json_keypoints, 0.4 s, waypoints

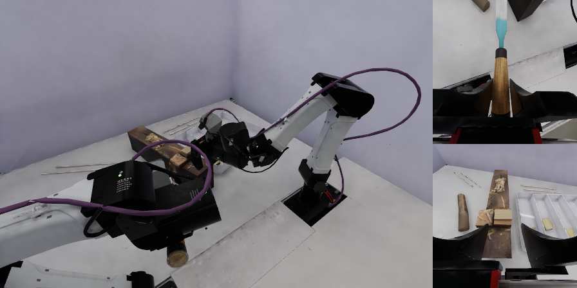R 286 -37 147, 96 22 -16, 23 -97 5, 73. L 44 173 183, 58 -35 -73, -32 -93 19, 33. Camera -251 274 633, 65 -47 -60, -59 -81 0
{"right": {"points": [170.1, -62.8, 166.7, 275.0, 8.4, 145.0, 296.3, -81.6, 150.0]}, "left": {"points": [-25.7, 215.4, 270.9, 35.8, 148.5, 188.2, 52.7, 197.7, 177.9]}}

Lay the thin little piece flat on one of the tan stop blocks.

{"right": {"points": [168.0, -58.9, 208.4, 279.6, -7.2, 170.5, 284.8, -100.1, 173.6]}, "left": {"points": [-26.4, 215.5, 271.4, 40.4, 163.9, 185.5, 46.8, 182.4, 181.7]}}
